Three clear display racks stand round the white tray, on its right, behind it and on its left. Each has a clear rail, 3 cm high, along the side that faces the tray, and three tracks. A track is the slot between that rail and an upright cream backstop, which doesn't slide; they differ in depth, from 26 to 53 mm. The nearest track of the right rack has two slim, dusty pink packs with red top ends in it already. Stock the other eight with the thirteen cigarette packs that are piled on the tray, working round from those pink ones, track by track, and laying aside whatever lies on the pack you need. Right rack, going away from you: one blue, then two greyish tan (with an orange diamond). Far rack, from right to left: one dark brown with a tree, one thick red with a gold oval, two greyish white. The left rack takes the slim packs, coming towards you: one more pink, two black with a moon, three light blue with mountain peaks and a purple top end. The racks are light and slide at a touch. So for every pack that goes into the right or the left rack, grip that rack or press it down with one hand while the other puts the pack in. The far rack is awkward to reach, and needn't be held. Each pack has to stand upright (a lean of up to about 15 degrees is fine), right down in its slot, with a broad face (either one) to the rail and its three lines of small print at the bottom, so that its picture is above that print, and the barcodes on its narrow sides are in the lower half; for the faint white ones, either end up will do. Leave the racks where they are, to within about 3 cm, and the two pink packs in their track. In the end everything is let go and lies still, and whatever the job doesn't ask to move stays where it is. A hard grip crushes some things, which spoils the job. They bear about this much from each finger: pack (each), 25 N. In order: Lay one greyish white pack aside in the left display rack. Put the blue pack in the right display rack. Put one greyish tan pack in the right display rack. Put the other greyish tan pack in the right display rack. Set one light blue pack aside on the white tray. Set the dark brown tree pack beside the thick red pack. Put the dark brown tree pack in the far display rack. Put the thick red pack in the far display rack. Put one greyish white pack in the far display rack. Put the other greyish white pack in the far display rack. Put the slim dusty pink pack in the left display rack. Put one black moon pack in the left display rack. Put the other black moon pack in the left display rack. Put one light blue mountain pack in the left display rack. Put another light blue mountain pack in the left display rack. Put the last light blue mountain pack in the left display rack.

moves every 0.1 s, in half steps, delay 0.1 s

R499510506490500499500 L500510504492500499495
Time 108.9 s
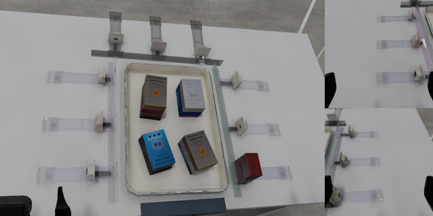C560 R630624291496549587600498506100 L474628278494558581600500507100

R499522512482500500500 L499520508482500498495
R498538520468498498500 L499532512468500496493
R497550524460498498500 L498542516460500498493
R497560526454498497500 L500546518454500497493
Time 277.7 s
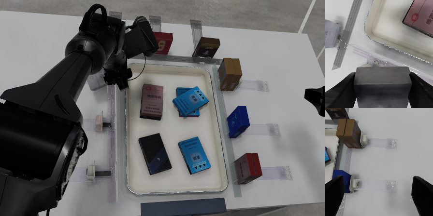C560 R619620334486575565598503518073 L510651357519592535545523414052

L573448548531486457500
L565448552531484459500
L558450553531480461500
L547458552528476463500
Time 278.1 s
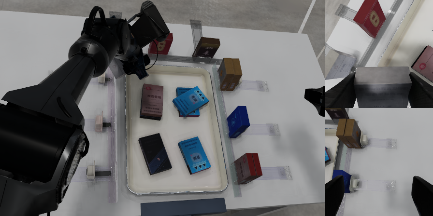C560 R619620334486575565598503518073 L520643366534579551558525423052

L537468550526472463500
L523478545522468464500
L511482542520466468500
L500488536517462470500
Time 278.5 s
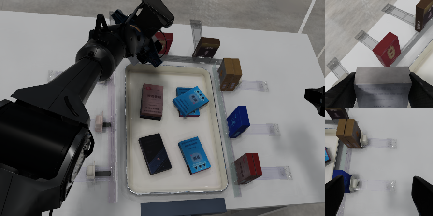C560 R619620334486575565598503518073 L525637374538564567574523437052

L491492529515460472500
L482500520513458473500
L474504513509456473500
L467508506507454475500
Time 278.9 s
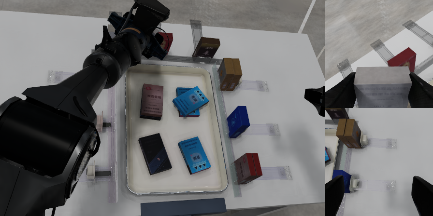C560 R619620334486575565598503518073 L522636379530553579588517456052

L462512500507452477500
L457516489504454478500
L457518485504458482500
L466514484502466484500
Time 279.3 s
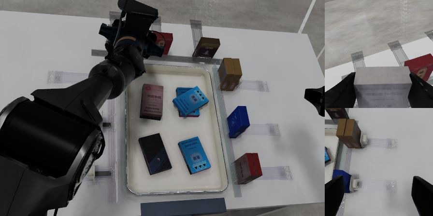C560 R619620334486575565598503518073 L515638379515548587598507480052

L474508485503472488500
L480506484501478490500
L481504486503482492500
L483502486503484492500
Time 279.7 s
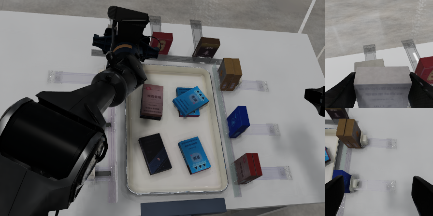C560 R619620334486575565598503518073 L510641377504547588600502494052

L485500486503484492500
L487498487503486494500
L487498487503486492500
L491496489503490494500
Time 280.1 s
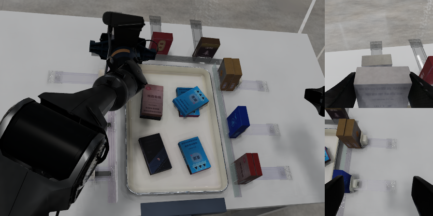C560 R619620334486575565598503518073 L507642376499546589600499501052

L495494491502494496500
L499490494
L500490496
L500490496
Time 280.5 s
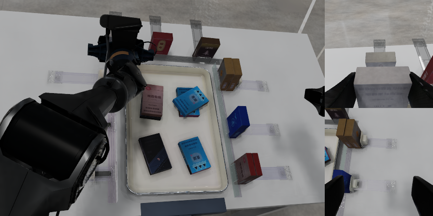C560 R619620334486575565598503518073 L506643375497546589600498504052

L500488496
L500490496
L500492498
L500496498
hold
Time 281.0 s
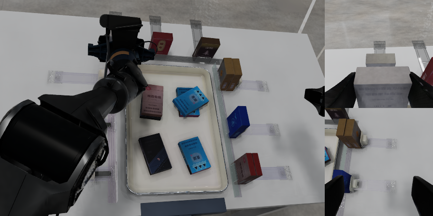C560 R619620334486575565598503518073 L506642375497545589600498505052

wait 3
L491506511506496503500
L483512522511492505500
L480518536523492509500
L481526546529494511500
